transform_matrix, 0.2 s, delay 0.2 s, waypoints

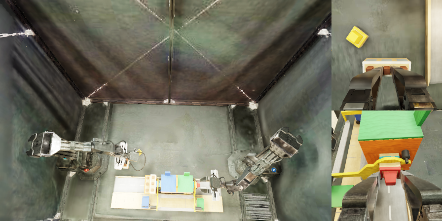R -122 -167 114, 1 87 -49, 100 -1 0, 30. L 18 252 44, -3 -20 -98, -99 11 1, 13. Camera -224 7 1240, 44 1 -90, 3 -100 0
right matrix: 0.006 1.000 0.012 -0.122 0.489 -0.013 0.872 -0.167 0.872 0.000 -0.489 0.114; gripper: 0.030
left matrix: -0.103 -0.994 -0.030 0.018 -0.973 0.106 -0.203 0.252 0.205 0.008 -0.979 0.044; gripper: 0.013

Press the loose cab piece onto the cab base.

right matrix: 0.009 1.000 0.016 -0.121 0.500 -0.018 0.866 -0.168 0.866 0.000 -0.500 0.111; gripper: 0.000
left matrix: -0.118 -0.992 -0.035 -0.001 -0.973 0.122 -0.195 0.236 0.198 0.011 -0.980 0.095; gripper: 0.000
